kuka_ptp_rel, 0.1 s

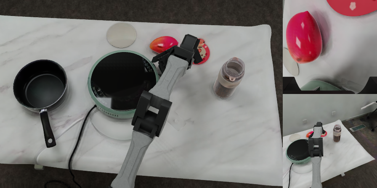R joints -43 149 132 -55 -28 37, 456 -289 33, 53 15 -84, -81 -20 -55, 45. Camera -141 -40 1257, 38 -12 -92, -31 -95 0

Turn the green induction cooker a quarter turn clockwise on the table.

PTP_REL {A1 0.02, A2 0.01, A3 0.08, A4 -0.08, A5 -0.13, A6 -0.05}
GRIP(45.4)
